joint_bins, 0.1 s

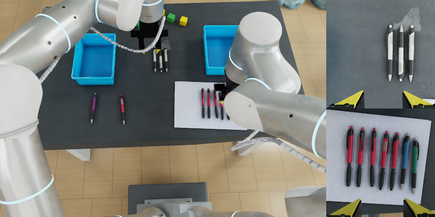R joints 86 -38 -61 137 -9 40 33, 438 -206 142, 0 0 -100, 1 -100 0, 44. L joints -24 -58 16 67 30 14 -28, 666 78 143, 0 0 -100, 1 -100 0, 40. Camera 72 58 967, 38 -3 -92, -3 -100 1

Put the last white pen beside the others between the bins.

done
